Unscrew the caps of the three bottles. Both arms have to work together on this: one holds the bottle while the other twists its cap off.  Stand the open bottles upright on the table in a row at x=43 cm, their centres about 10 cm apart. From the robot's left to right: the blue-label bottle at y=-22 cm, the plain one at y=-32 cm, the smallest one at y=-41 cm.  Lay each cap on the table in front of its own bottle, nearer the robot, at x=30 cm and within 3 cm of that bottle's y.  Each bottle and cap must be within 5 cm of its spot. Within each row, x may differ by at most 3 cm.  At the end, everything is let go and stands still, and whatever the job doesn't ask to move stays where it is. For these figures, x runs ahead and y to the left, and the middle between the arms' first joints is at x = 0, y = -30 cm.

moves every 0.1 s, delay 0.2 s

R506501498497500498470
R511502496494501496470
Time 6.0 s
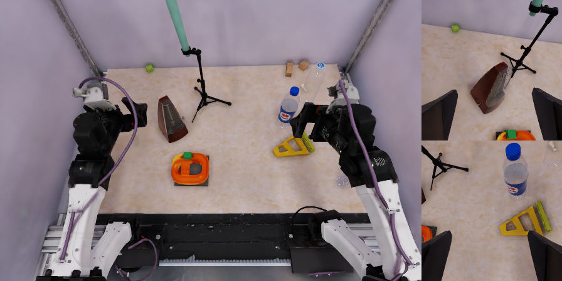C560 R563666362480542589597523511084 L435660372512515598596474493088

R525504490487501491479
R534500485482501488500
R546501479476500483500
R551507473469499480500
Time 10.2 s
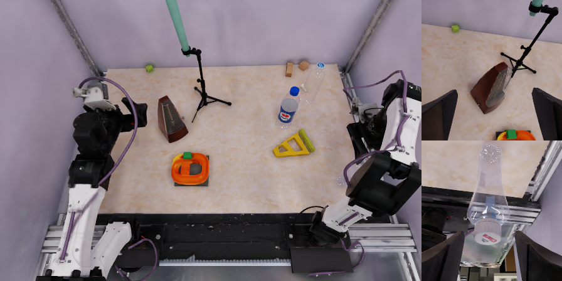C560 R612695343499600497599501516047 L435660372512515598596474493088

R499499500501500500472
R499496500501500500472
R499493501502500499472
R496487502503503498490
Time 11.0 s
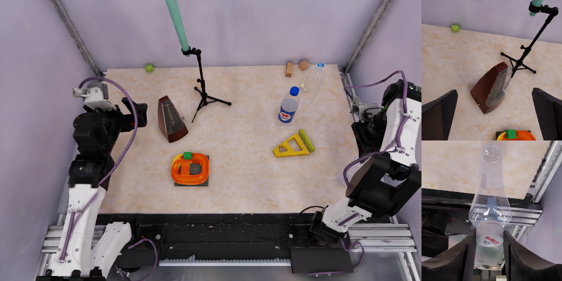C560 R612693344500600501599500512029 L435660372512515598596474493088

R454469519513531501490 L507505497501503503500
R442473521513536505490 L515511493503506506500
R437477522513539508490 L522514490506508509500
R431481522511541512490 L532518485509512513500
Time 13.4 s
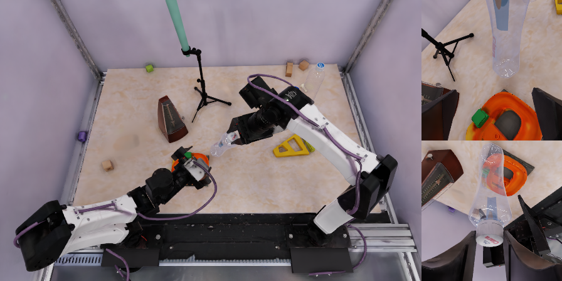C560 R511680357469592524529533410029 L486702350565513575564543437088

R492496508503502501490 L502497500
R493497507503501501490 L502498499
R496497506 L501498500
R499498504
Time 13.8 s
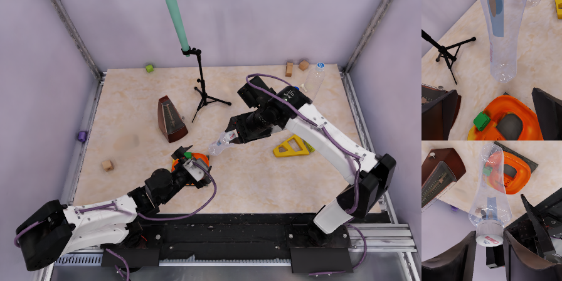C560 R509679358468591526527535410029 L486701351565511575564544437088

R500499502
hold
hold
hold
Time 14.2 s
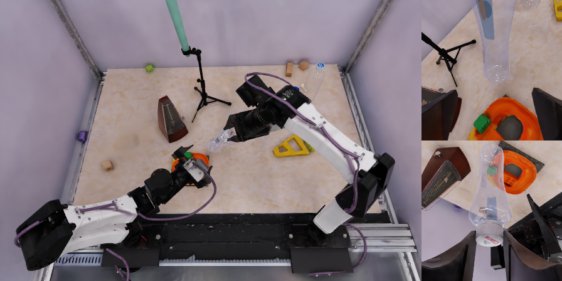C560 R509679359468591527527536411029 L487701350566510574564544437088

hold
L504503506
L508506511
L517510522
L525507530
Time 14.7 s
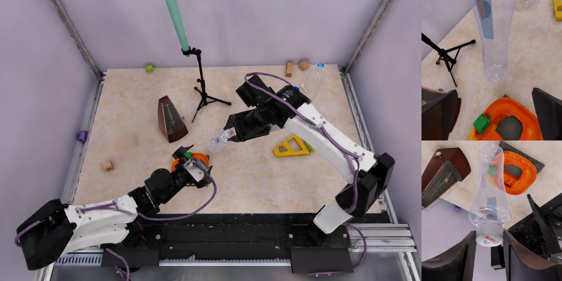C560 R509679359468591527527536411029 L487705352565514574563544436088

L532497536504500496500
L537483539506501493500
L533473533508501490500
L526471525507501491500
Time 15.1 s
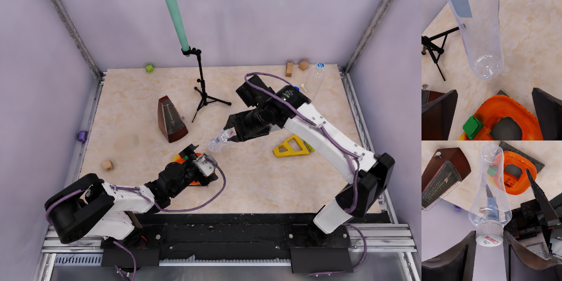C560 R509679359468591527527536411029 L494714361564520574561545435088

L517475515506501493500
L512480509505501495500
L508483507504500496500
L507486507503500496500
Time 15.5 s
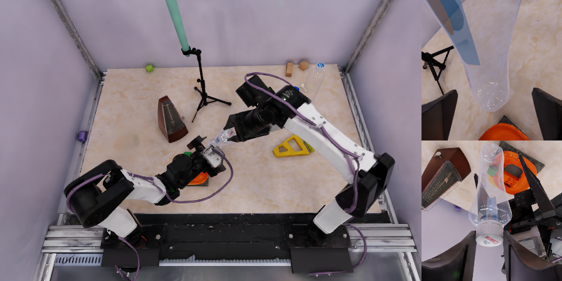C560 R509679359468591527527536411029 L497711364565515574563545436088

L507487507503500497460
L507487507502500497460
L506489506502500497460
L504492503501500498460
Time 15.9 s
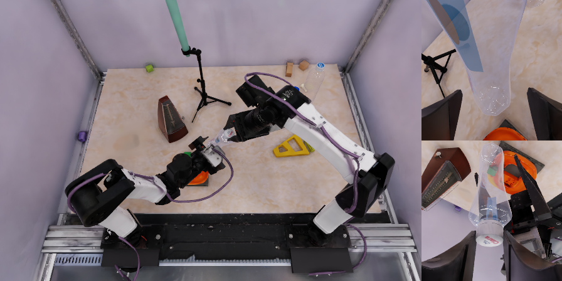C560 R509679359468591527527536411029 L498709365565513574563545437049

L502498501500500499460
L501498500500500499463
R501500500503490496490 L501499500500500500463
R500500500507479493490 L501499500500500500463
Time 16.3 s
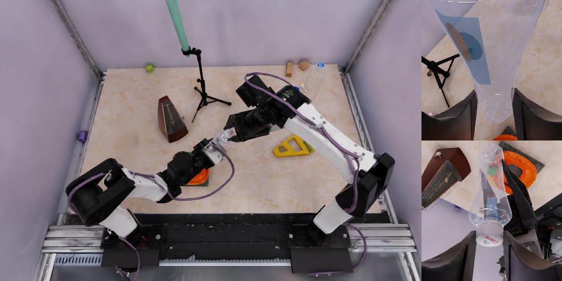C560 R509679359468591527527536411029 L499708366565512575564544437038

R500499501513461487490 L501498500
R499499502518447483490
R499499502521437479490
R500499501523432478490
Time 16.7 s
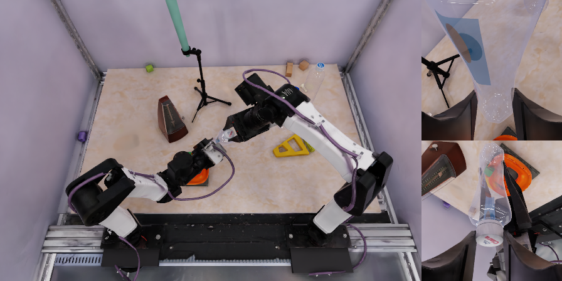C560 R508678359469591528552541425029 L499708366565512575564545437038

R501498500523429478490
R500498499524427477490
R500498498524427477490
R500498497525426477490
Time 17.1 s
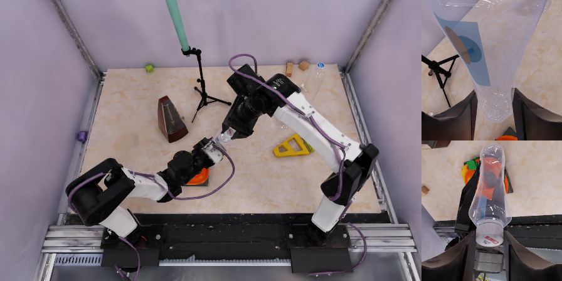C560 R506678359470591527593535489029 L499707367565512575564545438038

R501497497525427477490
R501497497524427477490
R501498497524427477490
R501499497523427476490
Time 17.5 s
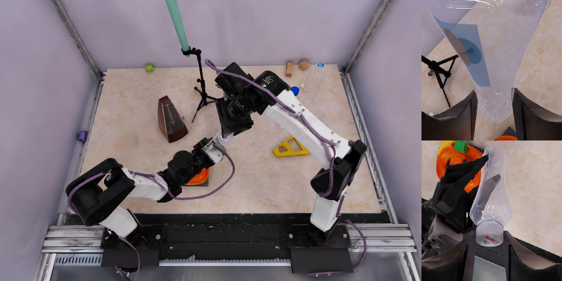C560 R506677357469591528582510557029 L499708367565512575564545437038

R501500497523427476490
R501500497524428476490
R502500498524428476490
R503499497524428477490
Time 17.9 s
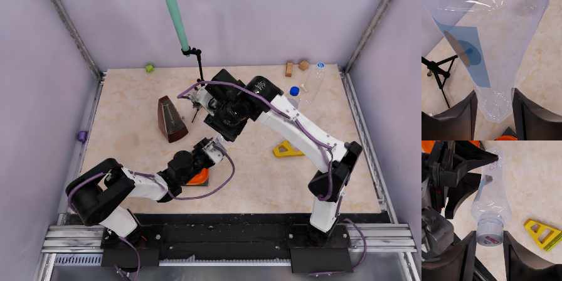C560 R506678356471592528527480594029 L499708367565513575563545437038

R503495497524428478490 L500495501
R503494497524428479490 L500494501502500497490
R503494498524428479490 L500494501502499497490
R503494499524428478490 L499495502
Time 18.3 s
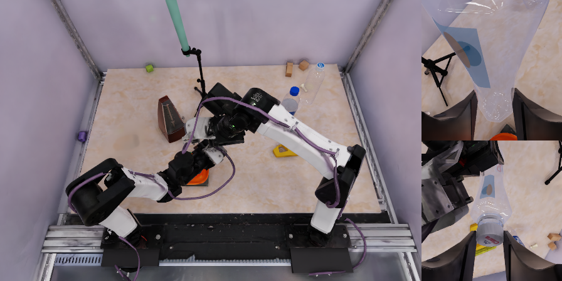C560 R507679354471592528465463586029 L499709366566514574563545436038

R504494499522436480490 L498498501
R504495499519445483490 L498500501
R504492498513463488490 L498501501
R506489497507478492490 L498502501
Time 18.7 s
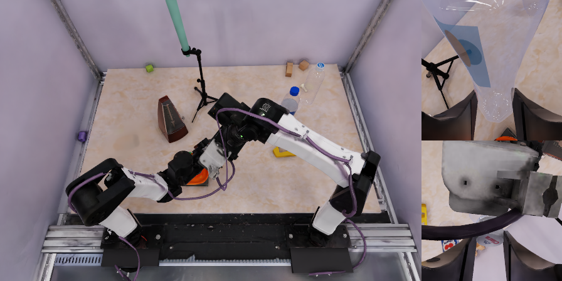C560 R508678354469591528415460535029 L500707366566511574564544437038

R509484495503489495490 L498504500
R512478492500494497490 L499506499
R512480493500497498490 L499507499
R511486494 L498509498498501503490
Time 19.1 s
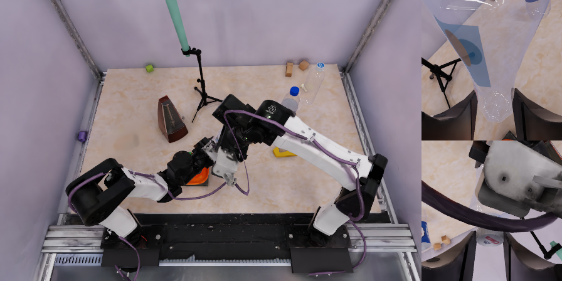C560 R509674354469591529410462521029 L500705367565508575565544439038

R508494496 L499510498497501503490
R506494497 L499510497497501503490
R505493498 L500510497497501503490
R504493498 L500509498498501503490
